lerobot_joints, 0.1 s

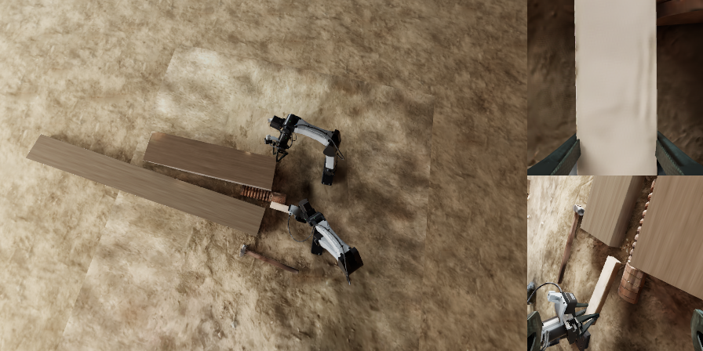R joints -14 109 107 -87 -55 -24, 379 -184 268, 21 80 -57, 27 -60 -75, 98. L joints -46 65 32 -41 -11 -40, 172 97 64, 33 -7 -94, -9 -99 4, 43. Camera 379 164 1339, 4 -20 -98, -98 -21 0
{"right_j1.pos": -14.3, "right_j2.pos": 109.2, "right_j3.pos": 107.3, "right_j4.pos": -87.5, "right_j5.pos": -55.3, "right_j6.pos": -23.9, "right_grip.pos": 99, "left_j1.pos": -46.4, "left_j2.pos": 65.2, "left_j3.pos": 32.2, "left_j4.pos": -40.6, "left_j5.pos": -11.0, "left_j6.pos": -39.8, "left_grip.pos": 44}

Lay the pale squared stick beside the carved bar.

{"right_j1.pos": -14.3, "right_j2.pos": 109.2, "right_j3.pos": 107.3, "right_j4.pos": -87.5, "right_j5.pos": -55.3, "right_j6.pos": -23.9, "right_grip.pos": 100, "left_j1.pos": -46.6, "left_j2.pos": 65.0, "left_j3.pos": 32.6, "left_j4.pos": -40.5, "left_j5.pos": -14.2, "left_j6.pos": -40.0, "left_grip.pos": 0}
